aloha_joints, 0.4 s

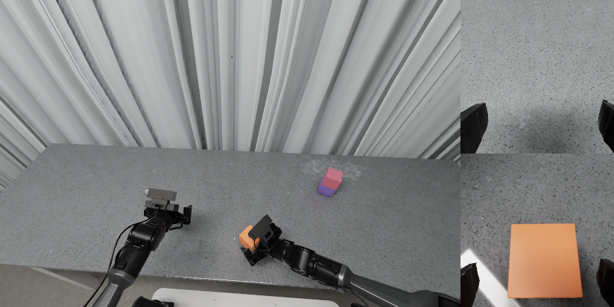R joints 56 79 -48 -24 22 34, 219 -7 65, 47 48 -74, 72 -69 1, 99. L joints -11 57 -46 4 34 -10, 284 274 160, 76 -10 -64, -11 -99 1, 98. Camera -52 62 780, 70 4 -71, 5 -100 0
[-0.200, 0.995, -0.794, 0.076, 0.593, -0.167, 0.99, 0.981, 1.374, -0.839, -0.418, 0.387, 0.599, 0.99]

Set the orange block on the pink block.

[-0.200, 0.995, -0.794, 0.076, 0.593, -0.167, 1.00, 0.957, 1.476, -0.808, -0.606, 0.243, 0.786, 0.57]
